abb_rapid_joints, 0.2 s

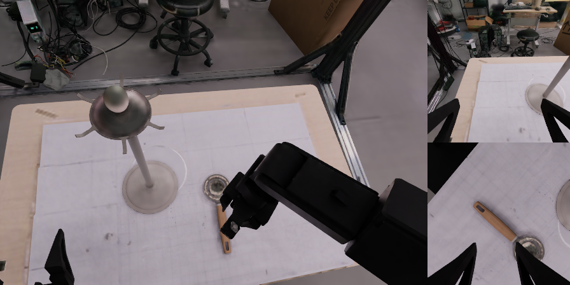R joints -65 19 86 -58 29 73 -30, 470 -115 117, -22 24 -94, 71 70 1, 48. L joints -1 -6 3 113 5 1 -44, 444 248 247, 93 4 -36, 4 -100 -2, 99. Camera 381 19 711, 41 -16 -90, -13 -98 12
T_ROB_R: MoveAbsJ [-65.0,18.7,86.2,-58.2,29.0,73.1,-29.7], vmax, fine, tool0;
T_ROB_R: g_MoveTo 47.6;
T_ROB_L: MoveAbsJ [-1.0,-6.1,2.6,113.3,4.6,1.1,-43.5], vmax, fine, tool0;
T_ROB_L: g_MoveTo 98.9;

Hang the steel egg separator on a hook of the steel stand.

T_ROB_R: MoveAbsJ [-68.8,15.6,99.8,-60.4,38.7,64.5,-37.5], vmax, fine, tool0;
T_ROB_R: g_MoveTo 48.0;
